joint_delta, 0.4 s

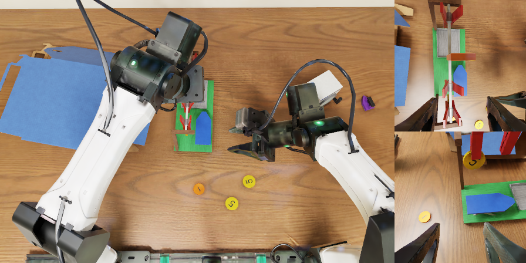R joints 13 89 53 -31 -54 -58, 283 -50 139, 5 84 -54, 99 -11 -8, 44. L joints -29 100 108 -72 2 -27, 361 57 256, 36 -21 -91, -5 -98 21, 50. Camera 53 36 883, 32 0 -95, 0 -100 0

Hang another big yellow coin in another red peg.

R568471550358722502499 L505508500496505509501
